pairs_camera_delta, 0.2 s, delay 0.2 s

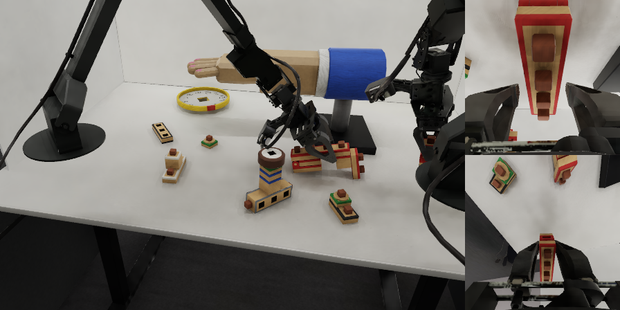R 371 -15 694, 16 87 46, 45 -48 75, 31. L 215 -13 817, 66 70 27, 20 -51 84, 51. Camera 476, 0 -86 -52

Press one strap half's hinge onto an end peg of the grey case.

R: rotation rx=-0.1 ry=+0.0 rz=+0.0 grip=-31 | L: position x=-60 y=-59 z=-6 rotation rx=-0.1 ry=+0.1 rz=+0.1 grip=-11
